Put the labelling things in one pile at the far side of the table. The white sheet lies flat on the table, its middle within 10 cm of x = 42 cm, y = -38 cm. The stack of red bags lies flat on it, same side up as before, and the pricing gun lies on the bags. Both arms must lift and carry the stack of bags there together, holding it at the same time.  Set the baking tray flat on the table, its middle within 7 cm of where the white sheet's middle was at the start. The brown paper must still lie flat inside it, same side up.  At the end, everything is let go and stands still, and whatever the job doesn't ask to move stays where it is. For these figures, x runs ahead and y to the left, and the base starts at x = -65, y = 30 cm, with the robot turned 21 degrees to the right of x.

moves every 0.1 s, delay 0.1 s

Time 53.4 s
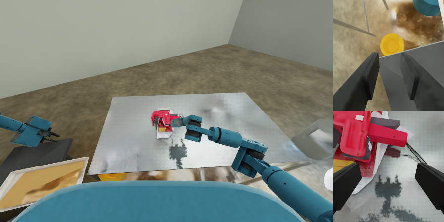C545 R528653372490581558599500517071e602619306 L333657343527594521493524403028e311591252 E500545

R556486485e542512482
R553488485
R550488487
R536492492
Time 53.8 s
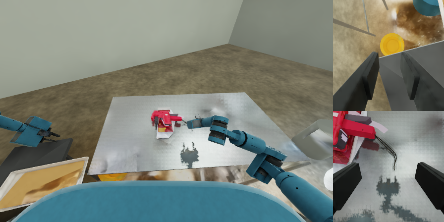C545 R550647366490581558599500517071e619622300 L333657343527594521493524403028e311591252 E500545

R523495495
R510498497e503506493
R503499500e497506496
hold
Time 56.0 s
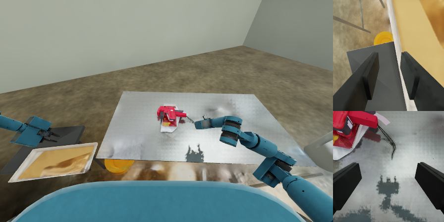C545 R559646364490581558599500517071e626624297 L333657343527594521493524403028e311591252 E500545

B483491518
B483491517
B483491517
B483491518
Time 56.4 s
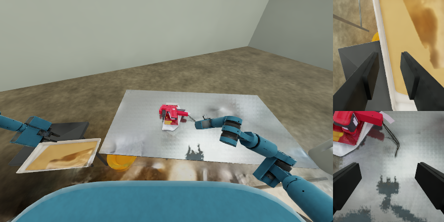C545 R559646364490581558599500517071e626624297 L333657343527594521493524403028e311591252 E500545

B483491518
B483491518
B483491518
B483491518
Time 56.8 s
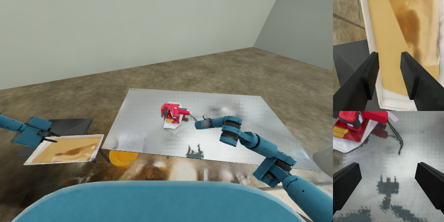C545 R559646364490581558599500517071e626624297 L333657343527594521493524403028e311591252 E500545

B483491517
B483491517
B483491518
B483491518
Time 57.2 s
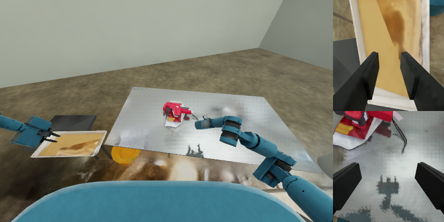C545 R559646364490581558599500517071e626624297 L333657343527594521493524403028e311591252 E500545

B483491518
B483491518
B483491518
B483491518
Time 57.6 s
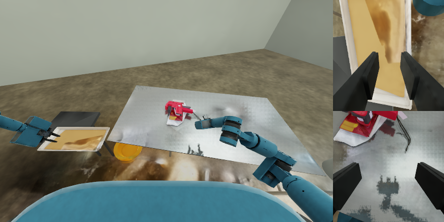C545 R559646364490581558599500517071e626624297 L333657343527594521493524403028e311591252 E500545

B483492517
B488494512
B492496508
hold
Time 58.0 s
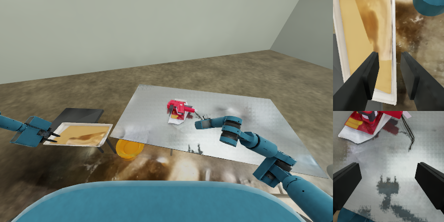C545 R559646364490581558599500517071e626624297 L333657343527594521493524403028e311591253 E500545

hold
hold
hold
hold
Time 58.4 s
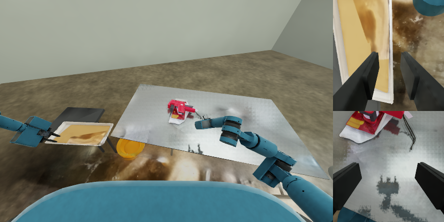C545 R559646364490581558599500517071e626624297 L333657343527594521493524403028e311591252 E500545

L503504500
L505509501
L511518502500499499500
L516526503
L518531503
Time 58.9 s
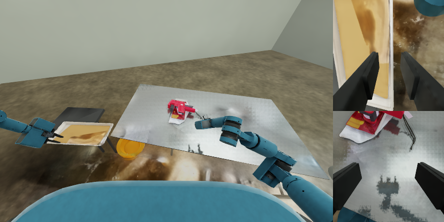C545 R559646364490581558599500517071e626624297 L336662344527594522494524403028e312594253 E500545

L519532503
L515528504
L510524505500499499500
L506519504
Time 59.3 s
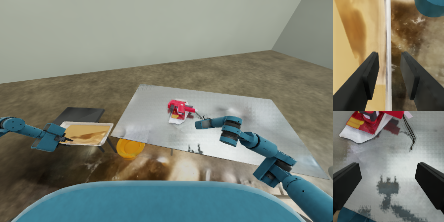C545 R559646364490581558599500517071e626624297 L343675345528594521494524403028e316602254 E500545

L505515503
L503507502500500500472
L501502500500500500472
L500500500500500500485
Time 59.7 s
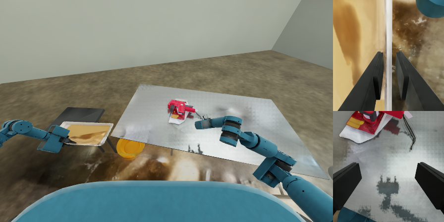C545 R559646364490581558599500517071e626624297 L345680346528594522495524403011e318605255 E500545

L500499500500500500494
L500500500500500500494
L500500500500500500494
L500496500
L501493500
L500485500
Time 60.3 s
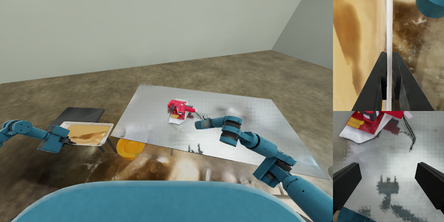C545 R559646364490581558599500517071e626624297 L345679346528594521495523403006e318605255 E500545

L500478500501500500494
L499475501
L499475501
L499482501
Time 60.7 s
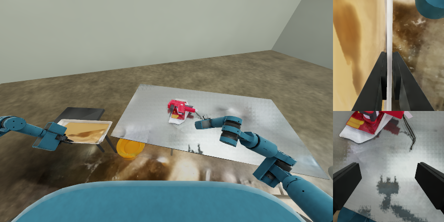C545 R559646364490581558599500517071e626624297 L345671345528594522495524403006e316601254 E500545

L499488501501500500494
L500495500
hold
hold
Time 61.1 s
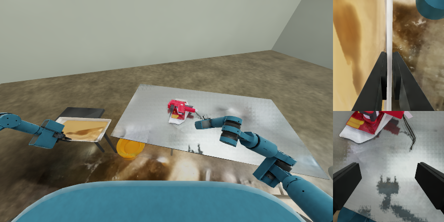C545 R559646364490581558599500517071e626624297 L345666346528593522495525403006e315599255 E500545

hold
L509498503
L518497507
L537495514
L552493520
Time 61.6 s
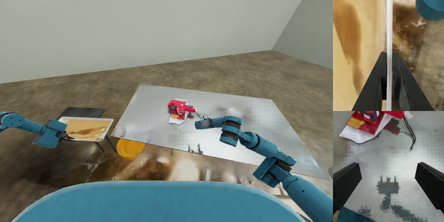C545 R559646364490581558599500517071e626624296 L350666348527594522496524403006e316600258 E500545

L562491522
L565491522501502500494
L567492517501503500495
L568493512501504500495
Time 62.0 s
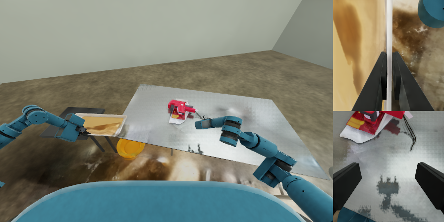C545 R559646364490581558599500517071e626624297 L376663356527594522495524403006e325607272 E500545

L569495505501505499495
L569496501501505499495
L569498496501505500494
L569498493501506500494
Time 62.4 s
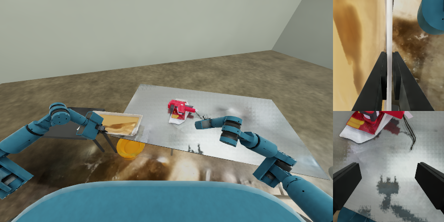C545 R559646364490581558599500517071e626624297 L404662357528594521489525404006e339615285 E500545

L569499491500506499494
L570499490500505499494
L569500488501504500494
L569501486501504500494
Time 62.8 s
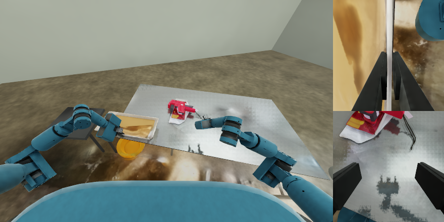C545 R559646364490581558599500517071e626624297 L433662353530593520483525405006e358622295 E500545

L569502484500503499495
L568502484
L567503482
L567504481e570520496
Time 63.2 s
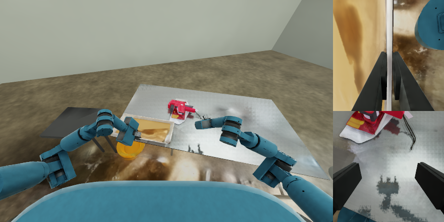C545 R559646364490581558599500517071e626624297 L461663347531593520481526405006e380628301 E500545

L567504481e575521489
L569503479
L559504482
L550505486e550506485
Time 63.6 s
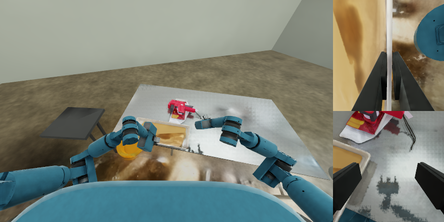C545 R559646364490581558599500517071e626624297 L489665339531593520480526406006e407634298 E500545

L537507490e541508482
L529509491
L517510496
L510510498
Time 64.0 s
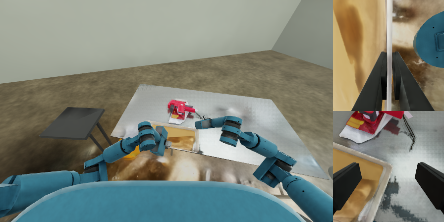C545 R559646364490581558599500517071e626624297 L503668335531593519481526405006e421636293 E500545

L508511499e511506488
L508511499e512506487
L505506498
L501502499
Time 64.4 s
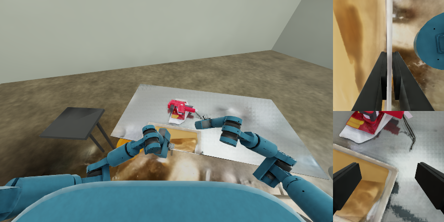C545 R559646364490581558599500517071e626624297 L507672335531593520480527406006e425638289 E500545

hold
hold
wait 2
L500500500500501500518
L500500500500501500518
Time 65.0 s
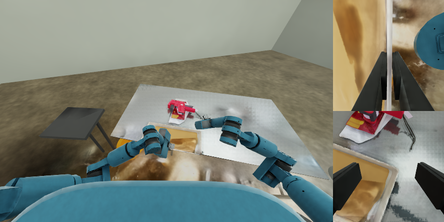C545 R559646364490581558599500517071e626624297 L507672335531593520480527406009e425638289 E500545

L500499500500500500511
hold
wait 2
L499496500
L497492498
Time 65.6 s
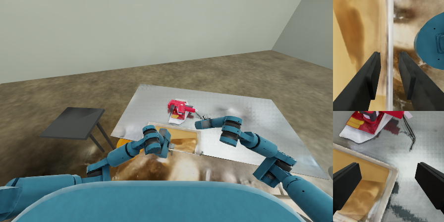C545 R559646364490581558599500517071e626624297 L507672335531593520479527406023e425638289 E500545

L494484497
L492477496
L482473501500500500510e499497504
L472472506500500500510e492496507
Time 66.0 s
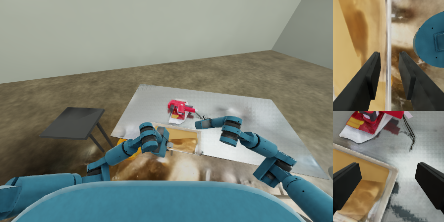C545 R559646364490581558599500517071e626624297 L503665333531593519479526406026e424637291 E500545

L466473510500500500516
L462475513501500500512
L472482510501499500509
L482489506
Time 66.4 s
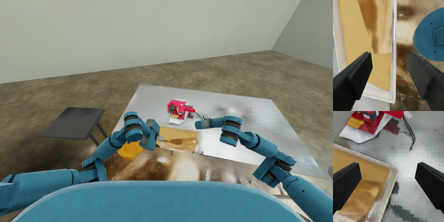C545 R559646364490581558599500517071e626624297 L489654337531593520480526406046e419635295 E500545

L492495503
L498498501e495497504
Le496498503
hold
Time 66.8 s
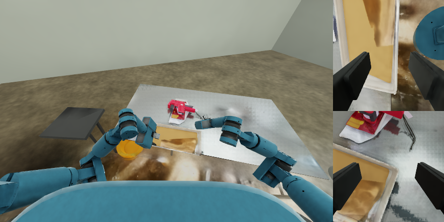C545 R559646364490581558599500517071e626624297 L486652338531593520480527406049e416634297 E500545

hold
hold
hold
hold
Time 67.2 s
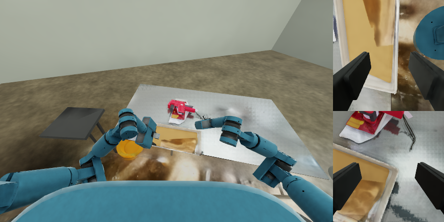C545 R559646364490581558599500517071e626624297 L486652339531593520480527406049e416634297 E500545

hold
hold
hold
hold
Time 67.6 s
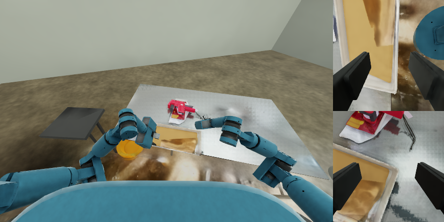C545 R559646364490581558599500517071e626624297 L486652338531593520480527406049e416634297 E500545

hold
hold
hold
hold
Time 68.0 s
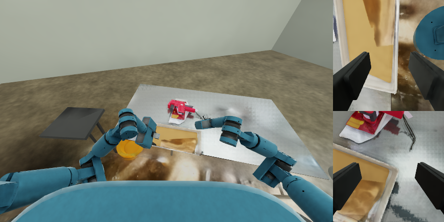C545 R559646364490581558599500517071e626624297 L486652338531593520480527406049e416634297 E500545

done
